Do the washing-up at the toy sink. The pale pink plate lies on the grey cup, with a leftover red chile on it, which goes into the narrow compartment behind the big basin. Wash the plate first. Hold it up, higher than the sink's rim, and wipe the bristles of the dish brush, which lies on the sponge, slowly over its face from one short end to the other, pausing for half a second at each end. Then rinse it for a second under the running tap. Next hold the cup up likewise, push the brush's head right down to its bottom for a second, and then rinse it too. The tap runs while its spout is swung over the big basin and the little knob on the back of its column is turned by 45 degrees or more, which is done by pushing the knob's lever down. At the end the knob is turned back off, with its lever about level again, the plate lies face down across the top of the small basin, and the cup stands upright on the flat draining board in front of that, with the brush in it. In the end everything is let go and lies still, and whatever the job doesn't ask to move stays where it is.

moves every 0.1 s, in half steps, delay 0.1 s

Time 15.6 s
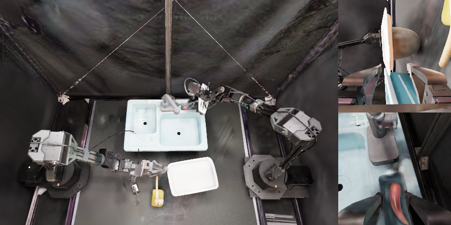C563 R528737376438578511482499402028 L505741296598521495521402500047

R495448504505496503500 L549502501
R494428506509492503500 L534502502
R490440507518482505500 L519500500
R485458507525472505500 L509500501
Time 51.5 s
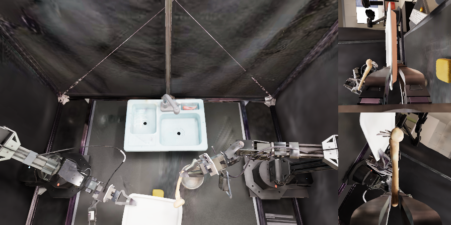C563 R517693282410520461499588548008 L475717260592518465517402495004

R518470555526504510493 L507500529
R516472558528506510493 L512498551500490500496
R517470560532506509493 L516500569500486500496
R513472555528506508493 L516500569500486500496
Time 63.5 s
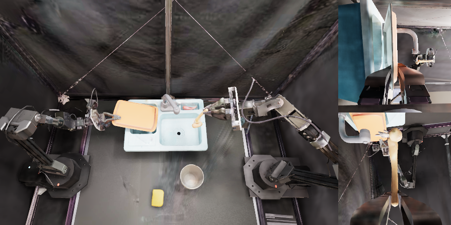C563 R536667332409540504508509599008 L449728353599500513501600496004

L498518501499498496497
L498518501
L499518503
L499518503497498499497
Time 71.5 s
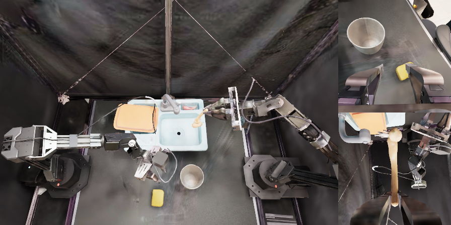C563 R536667332409540504508509599008 L500728287551575458544519588040

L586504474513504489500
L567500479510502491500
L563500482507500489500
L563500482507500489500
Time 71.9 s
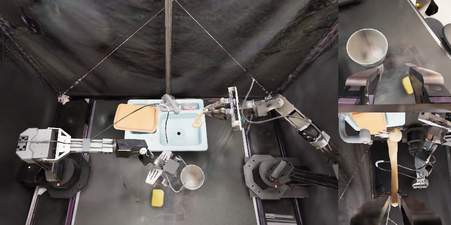C563 R536667332409540504508509599008 L511731283552576461548511587040

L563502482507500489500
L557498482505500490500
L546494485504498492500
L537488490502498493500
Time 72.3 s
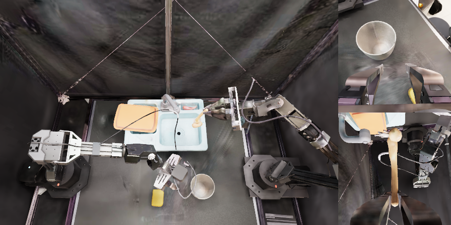C563 R536667332409540504508509599008 L520734281554576464550506586040

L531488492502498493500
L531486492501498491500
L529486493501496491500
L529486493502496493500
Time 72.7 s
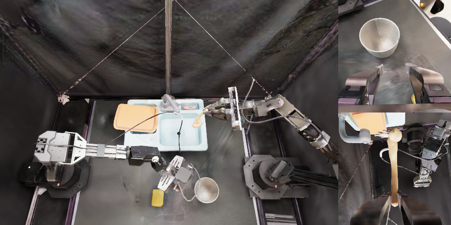C563 R536667332409540504508509599008 L523736280554576465551504586040

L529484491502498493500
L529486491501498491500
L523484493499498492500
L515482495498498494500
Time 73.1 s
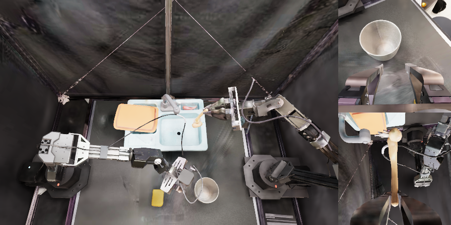C563 R536667332409540504508509599008 L526737279555576466551502586040

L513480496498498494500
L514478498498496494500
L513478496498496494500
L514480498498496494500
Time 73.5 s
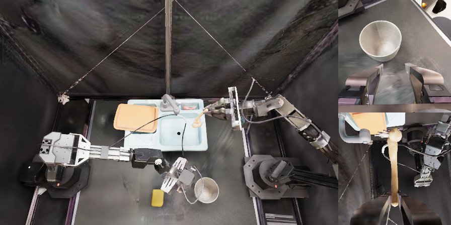C563 R536667332409540504508509599008 L526737279555576466551502586040

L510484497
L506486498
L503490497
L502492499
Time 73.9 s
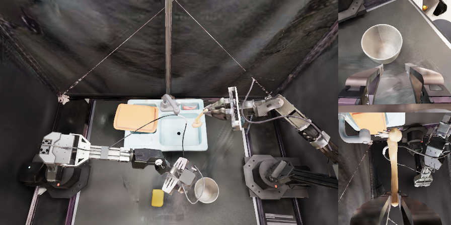C563 R536667332409540504508509599008 L527736279557575467550501587040

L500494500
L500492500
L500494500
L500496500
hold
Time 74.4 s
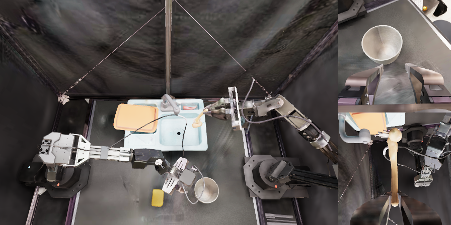C563 R536667332409540504508509599008 L528735279557575467549501587040

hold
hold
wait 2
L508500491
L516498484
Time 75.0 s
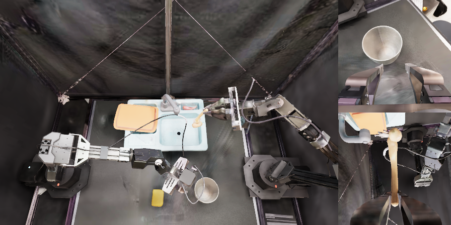C563 R536667332409540504508509599008 L528735279557575467549501587040

L531502465
L542514453
L551518442
L554518441
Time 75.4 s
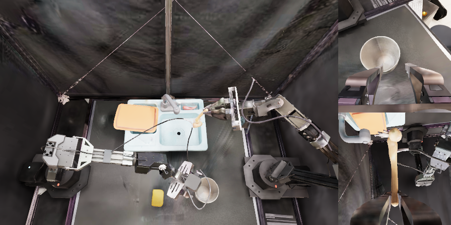C563 R536667332409540504508509599008 L534732273559574467548501587040

L547528449
L538538461
L524554482
L513566496
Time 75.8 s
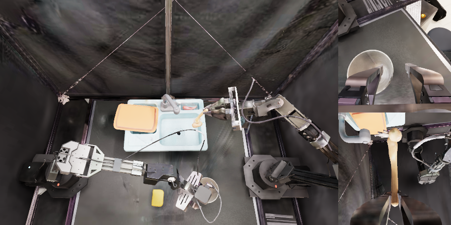C563 R536667332409540504508509599008 L541735264558574466549501587040

L508566504
L504564505
L497554505
L496546506
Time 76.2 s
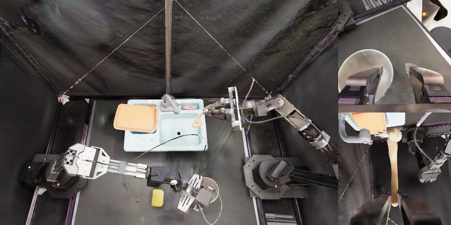C563 R536667332409540504508509599008 L543742263559574466550500587040

L494534506
L494530506
L494526506
L494526506
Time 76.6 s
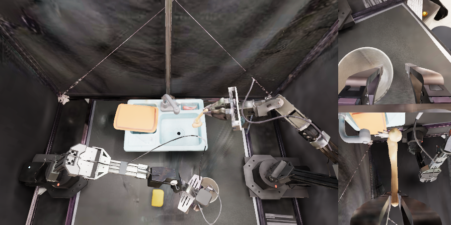C563 R536667332409540504508509599008 L543744263559573466549501587040

L494526506501500504478
L494526506501502504478
L496518506501500504488
L498510507
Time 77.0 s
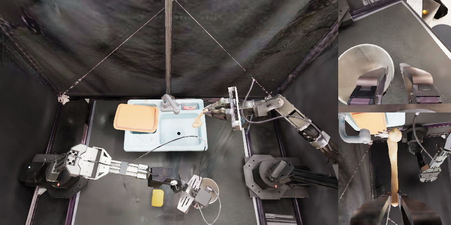C563 R536667332409540504508509599008 L543746263558574466550501587019

L500506506
L499506504
hold
L500500500500500500482
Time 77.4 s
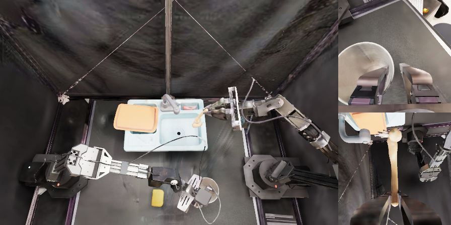C563 R536667332409540504508509599008 L543747263557575466550501587018

L500500500500500500482
L500500500500500500494
L499500498500500500495
L499498498500500500495
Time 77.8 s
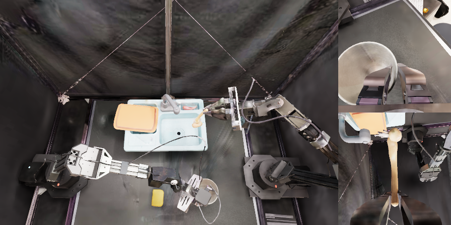C563 R536667332409540504508509599008 L543747264557575466550501587006

L500500500500500500495
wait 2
L500488500
L499476498
L500444500
L502418499
L506408500500502494495
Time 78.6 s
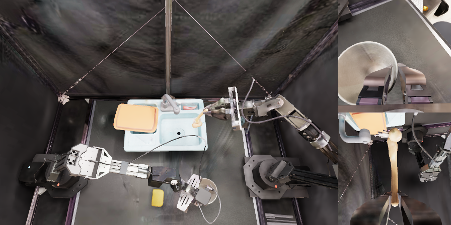C563 R536667332409540504508509599008 L541746264555577467549503587006

L510408499501502491495
L510430499499500490495
L510448499499500492495
L510456499499500492495
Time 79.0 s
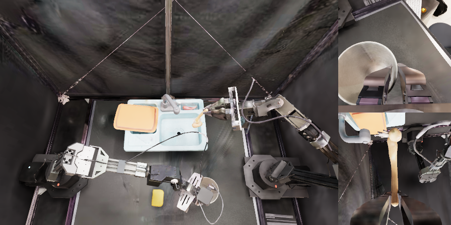C563 R536667332409540504508509599008 L541739264554577467550502587006

L510458499499500492495
L510460499499500490495
L510458497499500490495
L508466498499500492495
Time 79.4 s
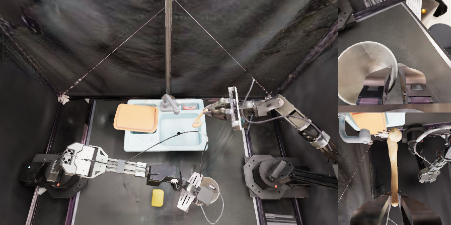C563 R536667332409540504508509599008 L542737264555577467549502587006

L506478498
L503490497
hold
hold
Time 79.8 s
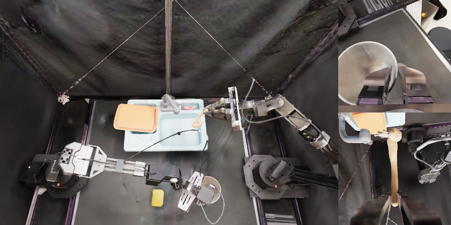C563 R536667332409540504508509599008 L542734264557575467549501587006

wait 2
L494492514500498500495
L489486531498494501495
L480478550499490503495
L474476571499484504495
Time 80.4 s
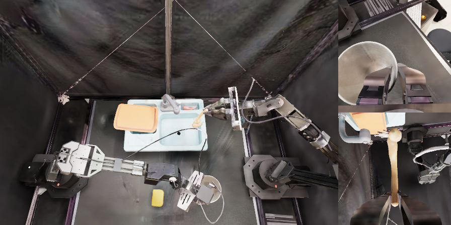C563 R536667332409540504508509599008 L542730265559574467549500587006

L472476576499484504495
L470476577499484504495
L469476575499484504495
L470480570499484504495
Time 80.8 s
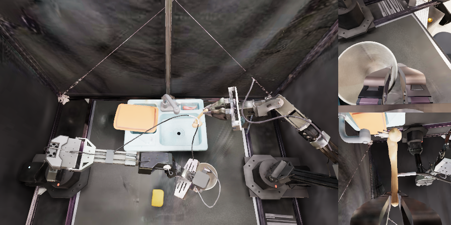C563 R536667332409540504508509599008 L538723277562573472541501591006

L469480573498484507495
L469480575498484507495
L471482572498486507495
R496506499498496501494 L469488575498484507495
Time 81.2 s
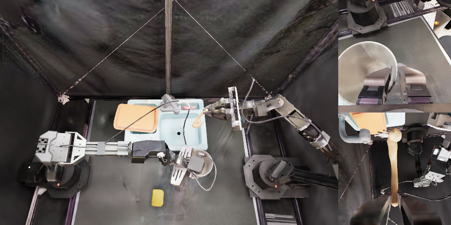C563 R536667332409540504508509599008 L534715288564573476533502594006

R489514499497494499494 L468488577497484505495
R486520502499492498494 L467492576497484505495
R480530504499486496494 L468502571498484507495
R476534504497484497494 L472512564498486507495
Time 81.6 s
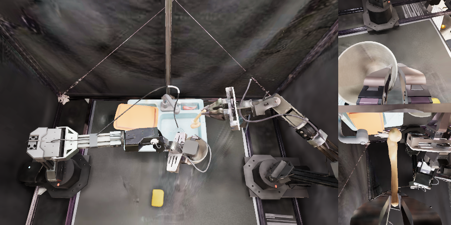C563 R533670332409541498502509600008 L529709302566573482524502597006

R478534505496486495494 L475518554498488507495
R480524502497488497494 L479520547498488507495
R484518503497490499494 L483522539498490507495
R490508503500492500494 L486522528498494507495
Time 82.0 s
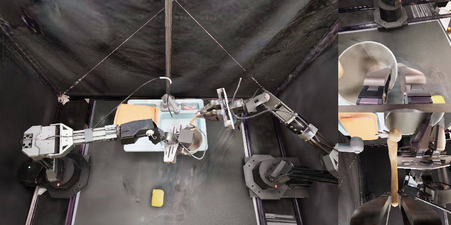C563 R530675332410543491495511599008 L527707309567573485518503598006

R492504502500494500494 L487526525498494507495
R492502502 L488528523498494507495
R492504502500494500494 L488528523498494507495
R492502501500494500494 L488530523498494507495
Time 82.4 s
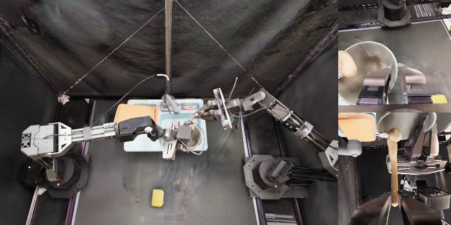C563 R529677332411543487492512599008 L525707312567573487516503599006

R492504502 L488528523497494505495
R492500502500496500494 L490528522497496505495
R496498501 L492526515497496505495
R498494501 L493526511498498507495
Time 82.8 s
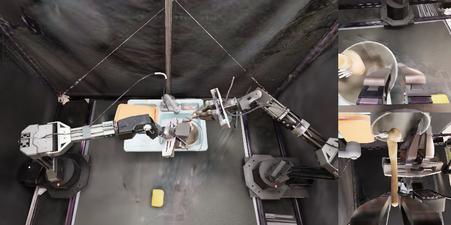C563 R527679333412544485489513599008 L524708315567573488514503599006

R500492500 L496526506498498507495
R500492500 L496526506498498507495
R501494502 L496526508
R500494500 L496524508
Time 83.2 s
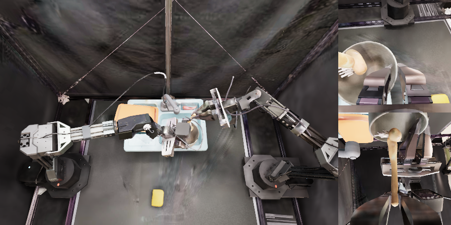C563 R527679332412544484488513599008 L524708315567573488514504599006

L496522508
L497522503
L499518503
L499514498
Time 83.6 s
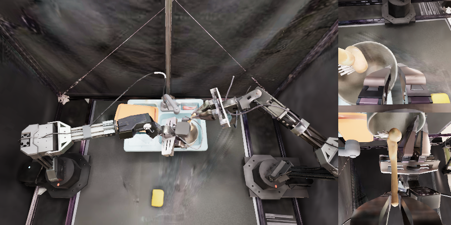C563 R527678332412544484488512599008 L524710316566574488513504599006

L500508500
hold
hold
hold
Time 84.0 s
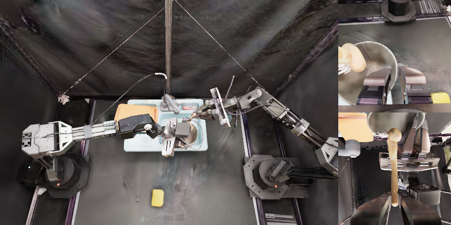C563 R527678333411544484488512599008 L524711316565575488513505599006

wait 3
R499508498
R499516498
R498536494
R497554490
R496562489
R495564485
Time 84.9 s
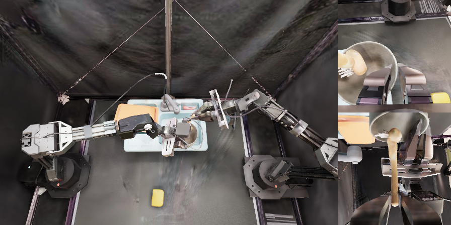C563 R527683333411543485489511599008 L523711316565575488513505599006

R495566483
R495570483
R495570485
R497566484
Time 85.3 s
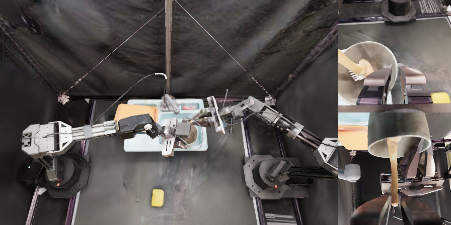C563 R526693332411543485489511599008 L523711316565575488513505599006

R498550486
R498542486
R498540486
R500534487
